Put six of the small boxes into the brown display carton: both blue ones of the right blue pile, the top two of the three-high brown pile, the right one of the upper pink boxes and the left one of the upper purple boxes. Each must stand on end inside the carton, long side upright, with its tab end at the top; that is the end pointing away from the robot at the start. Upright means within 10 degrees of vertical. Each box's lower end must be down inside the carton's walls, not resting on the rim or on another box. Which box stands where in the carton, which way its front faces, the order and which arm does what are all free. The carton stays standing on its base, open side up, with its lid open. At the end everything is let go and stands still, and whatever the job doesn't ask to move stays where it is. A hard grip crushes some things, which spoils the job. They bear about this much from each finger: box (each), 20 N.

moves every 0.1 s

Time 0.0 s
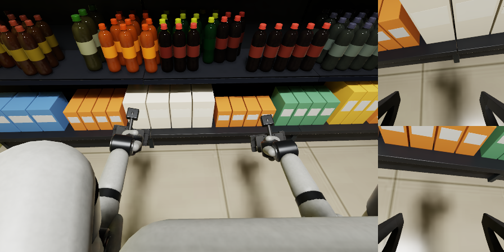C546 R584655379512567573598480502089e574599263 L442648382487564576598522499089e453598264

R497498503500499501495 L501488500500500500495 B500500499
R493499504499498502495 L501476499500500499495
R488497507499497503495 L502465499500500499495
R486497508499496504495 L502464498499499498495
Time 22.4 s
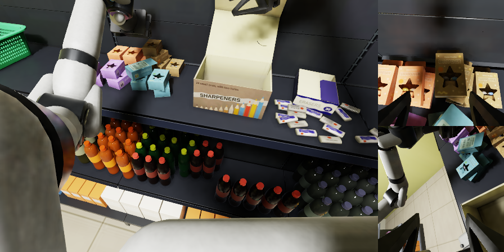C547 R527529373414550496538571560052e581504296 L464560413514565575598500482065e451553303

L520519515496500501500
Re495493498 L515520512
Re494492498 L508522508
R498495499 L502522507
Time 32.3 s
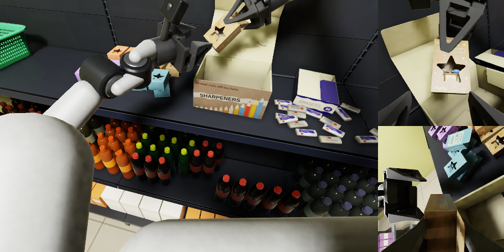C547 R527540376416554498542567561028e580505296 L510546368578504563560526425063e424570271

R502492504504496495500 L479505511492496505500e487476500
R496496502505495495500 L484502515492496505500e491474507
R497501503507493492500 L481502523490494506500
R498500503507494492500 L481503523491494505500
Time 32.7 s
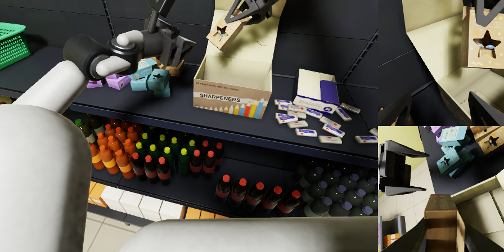C547 R527540377422562497543558569028e577503296 L501548376571518568564521426063e421562273

R496501502507494492500 L484502522491495504500
R497503502508493490500 L484504525488494505500
R497503502507494491500 L485501523490495505500
R495503502506493491500 L488497522491495504500
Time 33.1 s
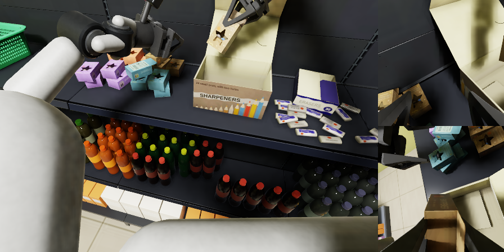C547 R527542378430571497544546577028e575502296 L493551386563533570570514430063e423556279

R496505503507493490500 L486503525488495505500
R495503501506494492500e498499500 L487502522490496504500
R496503502507494491500 L488498522491496505500
R497504504508494490500 L487502525489495506500
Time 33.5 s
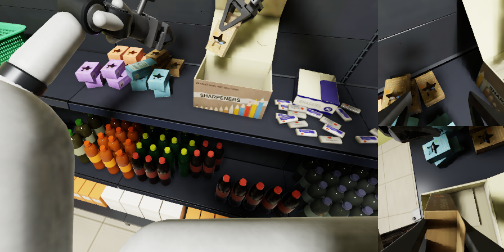C547 R525545379439579498541534584028e574502296 L486555396554549568575508435063e428549287

R499504504507495491500 L488501523491495505500
R497504503507494491500 L489499523491495504500
R496504503509493490500 L488504525489495505500
R496504503508494491500 L489503523490496504500
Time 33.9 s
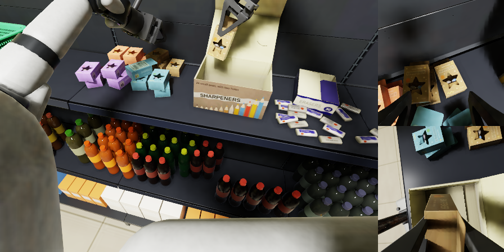C547 R524548379449586501538521590028e573501296 L478559406544562565581503441063e436540295

R497503503507494491500 L492502522491496504500
R500503505507495491500 L492504522491496504500
R499503504507495492500 L493505520491496504500
R496501502505496494500 L499500513494498502500
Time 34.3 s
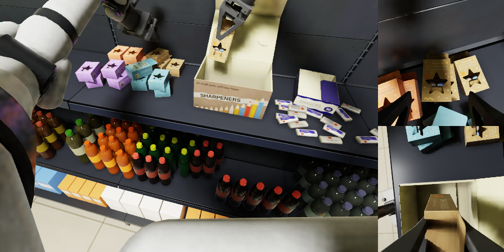C547 R524550380458591505533511594028e572501296 L471563414536573559585500447063e447531301

R498500502504497495500 L505501507498500501500
R499499503504497495500 L506505505499501501500
R499500503504497496500 L502510503
R498499502504498497500 L501510502
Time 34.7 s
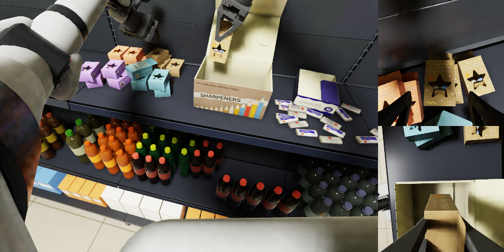C547 R523551381462592507531506595028e572500296 L471565416535574558585501448063e451529304

R499499502503498497500 L502507502499501500500
R499499502503499497500 L502507501
R500499502503499497500 L502506501498500500500
R500499502502499497500 L502505502
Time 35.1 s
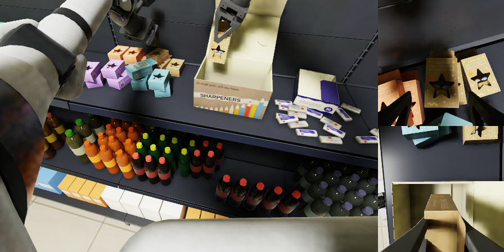C547 R523551381465593508529502596028e571500295 L471569416534576556585501448063e453530304

R500498502502499498500 L503506501
R499497501 L504499501
R500497501 L503498501
R499498501 L502498500
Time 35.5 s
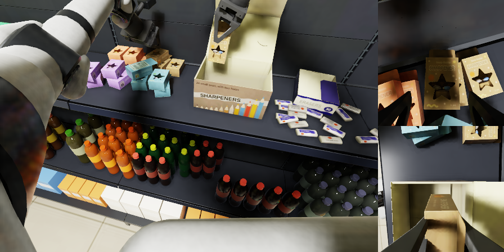C547 R523551381466594509529501596028e571500295 L471570417534576556585500448063e454530305

R500498501 L503499500
L502499500
L503498500
L502498500
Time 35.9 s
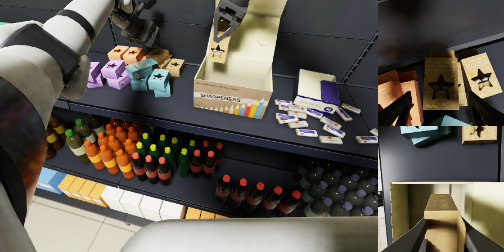C547 R523551381466594509528501596028e571500295 L471570417534576556585500448063e454530305

L501498500
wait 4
R502509501500500498500 L501504501
R503519502500501497500 L502510502
R501530501 L503515503
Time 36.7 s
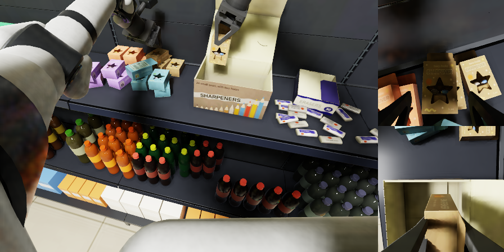C547 R524555382469594512529498596028e572501296 L473571418535575556585501447063e455530305

R500537500 L502519503
R499532498 L500518502
R498531499 L501515502
R496533500 L501514503
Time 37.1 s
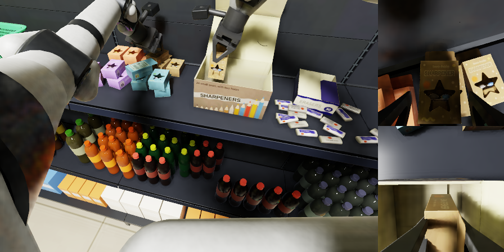C547 R524568383470595512530497596028e573507298 L473576419535575556585501447063e457532306

R495525499 L501512502
R494524498 L501512501
R490523500 L501511502
R491519500 L501510501499500500495
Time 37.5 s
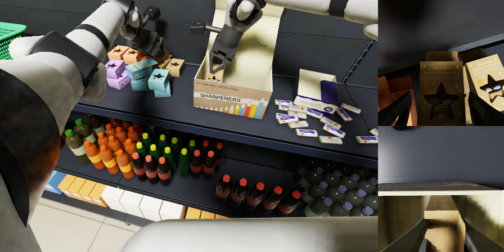C547 R522577383470595511529498596028e573511300 L473580420534575556585501447062e459533307

R495515499 L502509500499500500495
R499508500 L501506500499500500495
R500503500 L500505500499500500495
R500501500500500500517 L500503499499500500495
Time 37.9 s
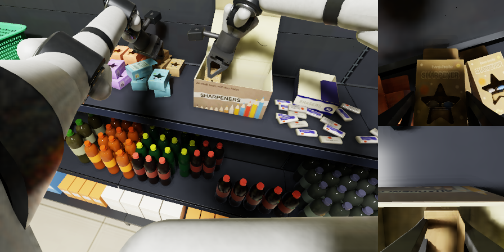C547 R521580383469595511529498596031e573513301 L474582420534576556585501447054e461533307

R500501500499500500517 L500500499500500500495
R500501500499500500511 L500500500500500500495
L500500500500500500495
R498501498 L498502499500499501495
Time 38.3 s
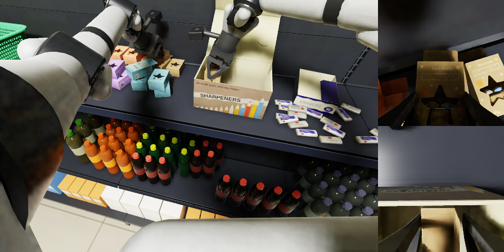C547 R521580383469595511529498596044e573513301 L474581420535575556585500447049e461533307

R499501498 L498501499500499500495
L498501499500500500495
L498501499499500500507
R500489500 L498492500
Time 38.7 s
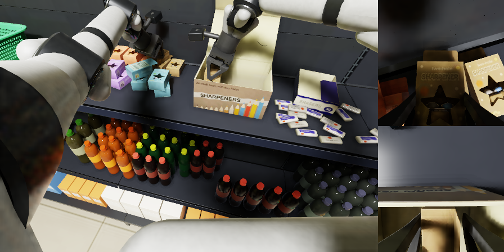C547 R521581383469595510529499596044e573513301 L474582420535575556585501447048e461533307

R499479499 L499484500
R500463501e500486496 L501471499
R501451501e498481494 L503459500
R503445500499503503500 L512452492507503498500
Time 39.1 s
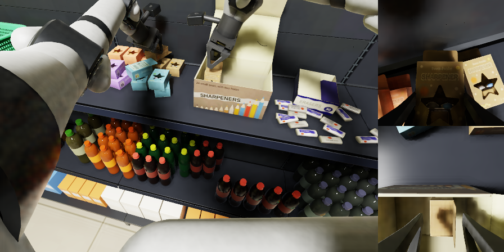C547 R520568382468594509528501596044e572509300 L475573419536575555585499447048e459530306

R506443498496505506500 L520451483511506496500
R510454499494507509507 L517468474511506497500
R511468497493508511507 L507488473509504497500
R508481496493507510500 L507498477506504498500
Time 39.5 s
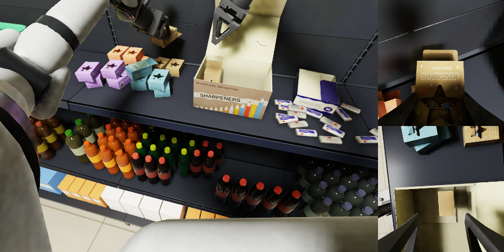C547 R523552381458591505535511593050e572503297 L484560410544564563580504440048e442535299

R509485496493507509500 L514494478508505497500
R507483496492507511500 L520487476511506496500
R507486496493506510500 L520486479509505496500
R509488496493507510500 L515493479508504496500
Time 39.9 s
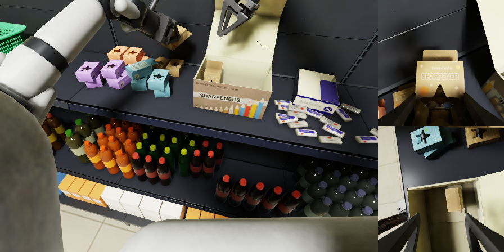C547 R526547380447585500540525588050e573502297 L492556402552554566575508434048e434542293

R508489495492508511500 L519490476510506496500
R508489497493507509500 L518492478509506496500
R508490497493506509500 L517492479509505496500e491518488
R507489495492507512500 L519490476510505496500e491520487
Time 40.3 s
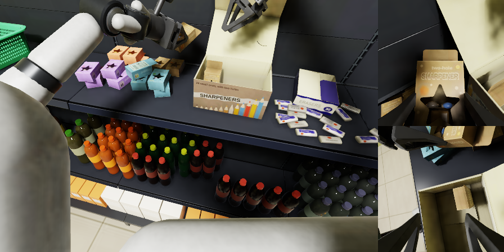C547 R528544378436577497543539582050e575503297 L499553393560542568570513430048e429549288

R507491496493506510500 L519493478508505497500
R510492497493507509500 L518493479509505496500
R508489495492507511500 L519489477511506496500
R507489496494506510500 L519492478509506497500
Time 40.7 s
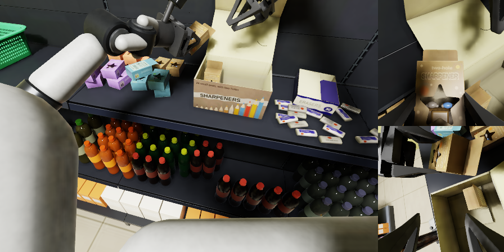C547 R530541377427568496543552574050e578504296 L508550384568530567565519426048e427555284

R509491497494506509500 L516493480508504497500
R507492497493506509500 L516492480508504497500
R507491498494506508500 L517492480507505497500
R505492498496504507500 L511493487506503498500
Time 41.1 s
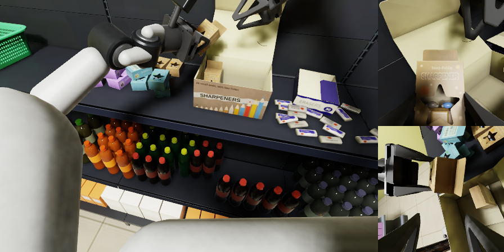C547 R533539376420559496542562566050e581504296 L513548377572521566562524425048e426558281

R504493498497504506500 L509494489505502498500
R504494499496504505500 L509495489504502498500
R505496500497503503500 L509495490504503498500
R504495500498502503500 L507496492503502499500e496494497
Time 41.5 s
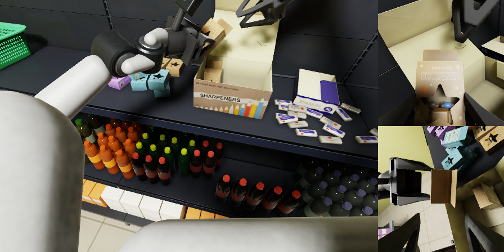C547 R534538376416555497541567562050e582505295 L516547374574516565560527425048e425560279

R502495498498502503500 L506496492503502499500e496491498
R502495498498502503500 L506494492503502499500
R504495499498502503500 L507490493504502499500
R503496500498502502500 L506491494503501499500
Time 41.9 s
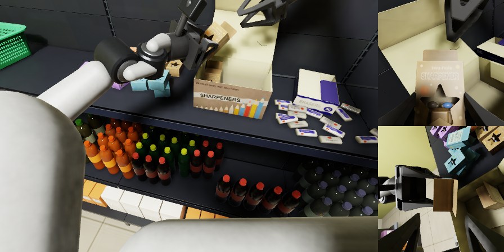C547 R535537375414552497540570560050e583505295 L518548371576514564559528424048e424559278

R501496499 L504493496
R501496500 L503494497e498493500
R500496500 L502494498e498493500
R500497500 L501494499
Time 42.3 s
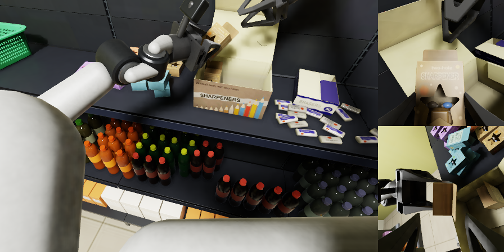C547 R535537375414551497540570559050e583505295 L519548370576513563558528424048e424558278

R501496499 L501494499
R501497500 L501494499
R501498500 L501495499
R500498500 L500496500
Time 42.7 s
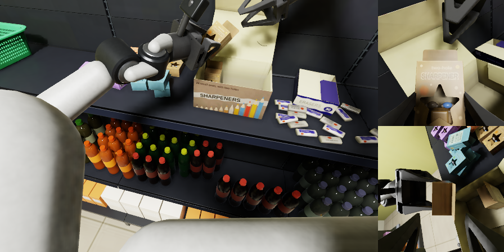C547 R535536375414551497540571559050e583505295 L519547370576513563558528424048e424558278

L500498500
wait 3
R499504500499500501500
R498509501499499503500
R493512501
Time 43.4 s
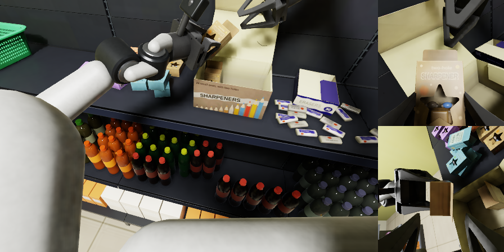C547 R534538375413549496538572558050e583506296 L519547370576512563558528424048e424557278

R487512501
R481510499 Le497490500
R481509499 Le497488500
R484507499
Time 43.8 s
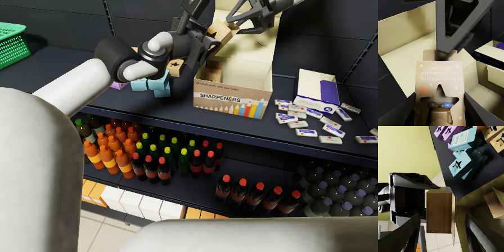C547 R528541374412547496537573558050e584509297 L519546370576512563558529424048e423555278

R488509500
R489508500
R490506500
R491505500 Le497488500
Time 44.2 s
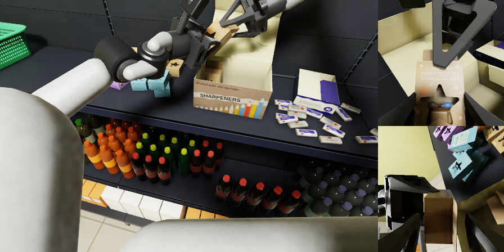C547 R524543374412548496537573558050e584510297 L519546370576512563559529424048e423555278

R493505500 Le497487500
R494505500500500499495 L499496501
R493505500500500499495 L500496500
R494504500500500499495
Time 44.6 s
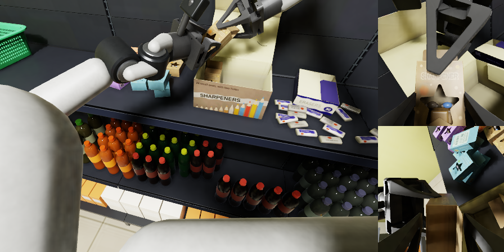C547 R522544374412548496537573557045e584510297 L519547370576512563558529424048e422553278

R495504500501500499495
R497504500501500499495 Le498489500
R498503501500500499495 Le498489500
R501502502500500499495
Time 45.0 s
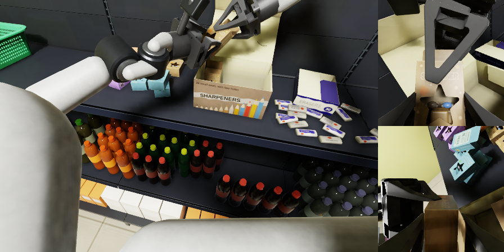C547 R521545374412548496537573558037e583511298 L519546370576512563558529424048e422551278

R501501501500500500495
R500501500500500500495
R500501500501500499495
R500501501501500499495
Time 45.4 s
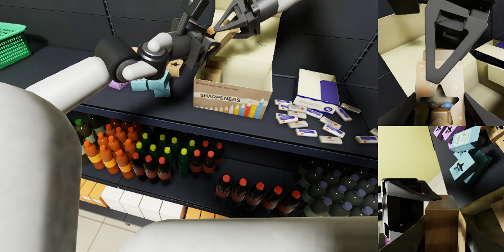C547 R521545374412548496537573558031e583511298 L519546370576512563558529424048e422551278

R501501501500500499495 L500497500
R501501501500500500495 L500497500
R501500501500500500495 L500498500
R501500500500500500508
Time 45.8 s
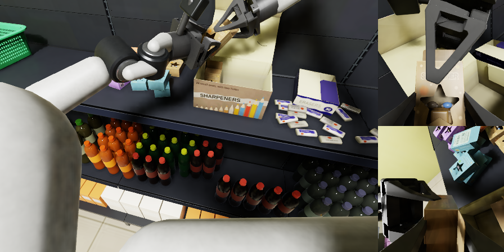C547 R521545374412548496537573558029e583511298 L519546370576512564559529424048e422550278

hold
L501498500
L501498500
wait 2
L500499500501500500515
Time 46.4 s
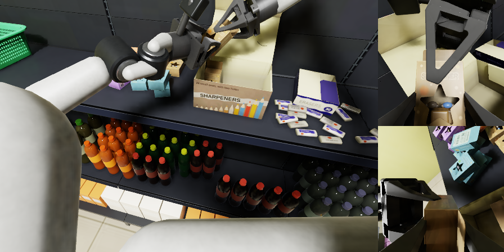C547 R521545374412548496537573558029e583511298 L519546370576512564559529424050e422550278

L500499500501500500515
L500500500500500500510
R499496500
R499496500
R499496500
R505492502 L492496494
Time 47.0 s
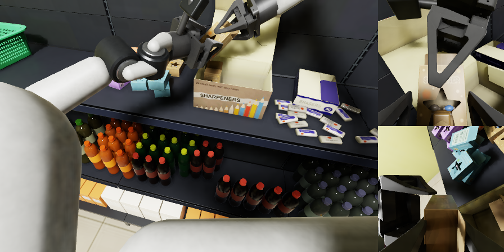C547 R521546374412548496537573558029e583511298 L519546370576512563558529424061e421549278

R512488505 L485492488
R515486507502499497500 L473494496496496501500
R513487505504497495500 L466502507492493502500
R506490502504497496500 L472503509493493502500e492475490
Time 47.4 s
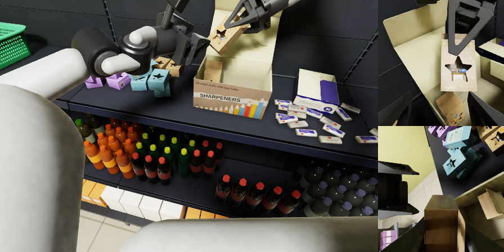C547 R527543376415552495539569560029e581508298 L509544369573516567562525426061e417543273

R504494502505496495500 L473504514492492502500e496477495
R506499502506495492500 L472502518491491502500
R504499502506495492500 L471502520492491503500
R503499501507495493500 L472502521491491503495
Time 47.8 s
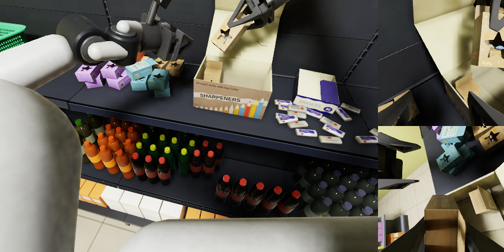C547 R530543377420560495541560568029e579506297 L498547376564527572570518431061e417537272

R503501500507494492500 L472504522490490502495
R504502500506495492500 L475501521492491501500
R504500501506495492500 L478501520492492501500
R504501500507494491500 L475502523490491502500
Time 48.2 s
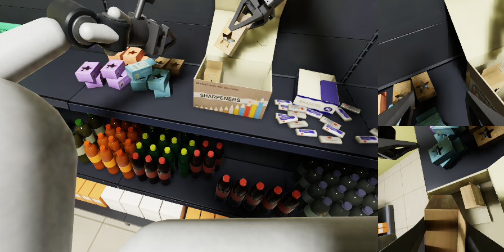C547 R531544377428570495542549576029e579505296 L487551384553540575578511439057e418535275

R503501500507495492500 L477501521492491502500
R503501500507495492500 L480500520492491501500
R506503502508496491500 L478504522490491501500
R506503503507496491500 L478503521491492501500
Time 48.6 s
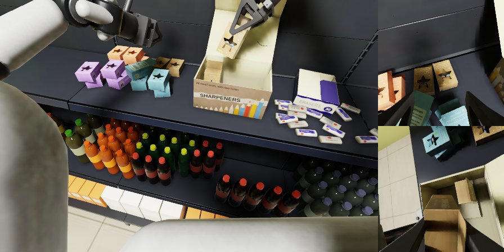C547 R532546377436577496541538583029e580504295 L476553393541551576586506450057e422534281

R506502503507496491500 L480502521492492501500
R505502502507495491500 L479503522491491502500
R503502501507495492500 L480503521492492502500
R505502502508496491500 L481502521492492501500
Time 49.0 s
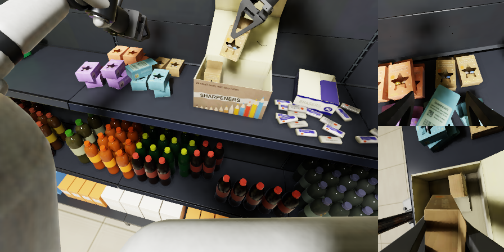C547 R533548377445584498538527588029e581502294 L465555401529561574592503461057e429532288

R507502503508496490500 L480505522490492501500
R506501503508496491500 L483505520491493501500
R505501503508495492500 L485504520492493501500
R505502503507495492500 L486506519492493501500
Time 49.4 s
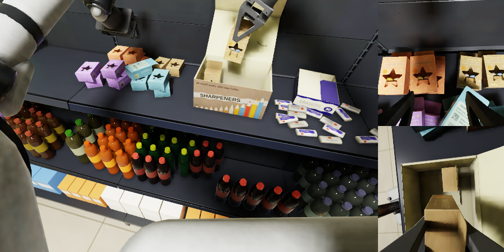C547 R535550377455589502534515593029e582501292 L454560409518571568596502473057e438528296

R505501503506497492500 L488506517492494501500
R503500503505498494500 L495502513495496500500
R502499502505498496500 L502502508498499499500
R504499503505498496500 L504507505499500499500
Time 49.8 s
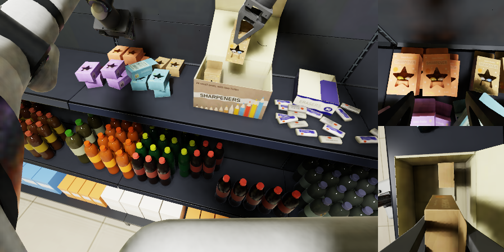C547 R536551377461592506531507595029e582500291 L450563414513576564598501479057e448524301

R504499502504499496500 L501511504
R503498503503499497500 L499509503499499499500
R502498502503499498500 L501507502
R502499502503499498500 L502507502499500499500
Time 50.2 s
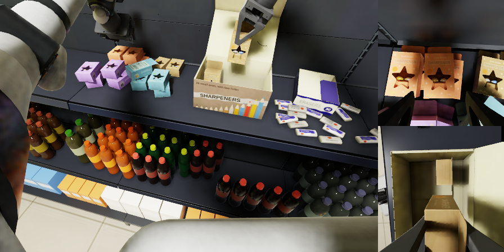C547 R536551377464593507530504595029e583500291 L449566415511576564598501481057e450524302

R502499502503499498500 L501507502
R502498503503499497500 L501508502498500499500
R502498503503499497500 L501505502
R500498503 L503504501e502502502
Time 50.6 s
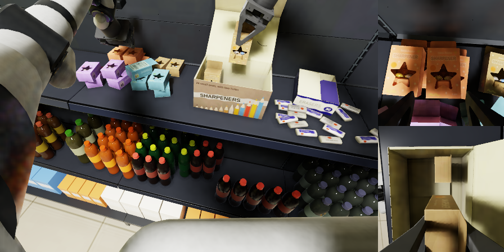C547 R537552377466594508529502596029e583500290 L448570415511578562598501482057e453524303

R500498502 L505497502
R500498502 L505499500
R500498502 L504503499
R500498501 L502503499
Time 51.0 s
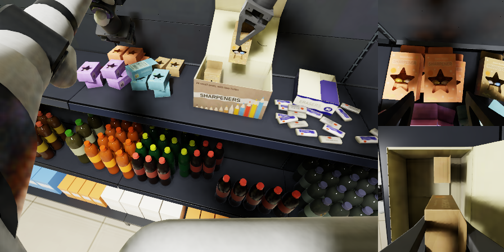C547 R537552377467594509529501596029e583500290 L449568416512577563598500481057e453525304

R500498501
hold
hold
hold
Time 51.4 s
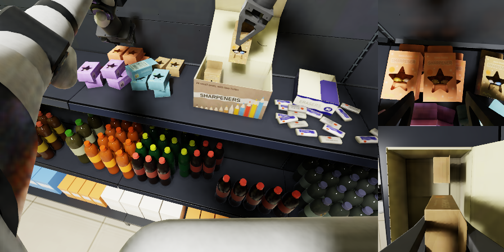C547 R537551377467594510528500596029e583500290 L449569416512577563598500481057e453525304

hold
R500509501500500501500 L500507499
R500519501 L500515499
R499532499 L498520500
R500539497 L496519501
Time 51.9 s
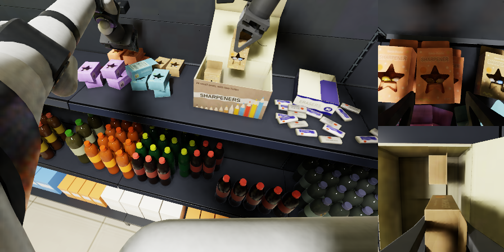C547 R537559379467594512528498596029e584503292 L451575415514577562598498480057e452528304

R499532497 L497511502
R497531498 L498509504
R496533499 L498511505
R495525498 L502509503
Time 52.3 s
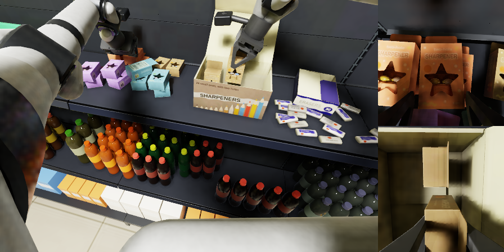C547 R537571379467594512529498596029e586508294 L449580416512578562598500481057e453530304

R494525497498499502500 L504507503
R491523500 L502507504
R491519499 L501508504501500500495
R494515498 L502507503500500500495
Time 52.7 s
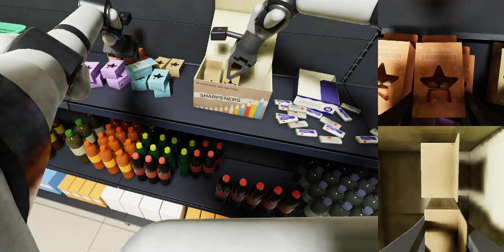C547 R535579379466593511528499596029e586512296 L449583417512577562598500481053e455531305

R498508498 L501503502500500500495
R499504499 L502500501501500500495
R499501499499501501516 L502497502501500500495
R499501499499501501516 L499497502501500501495
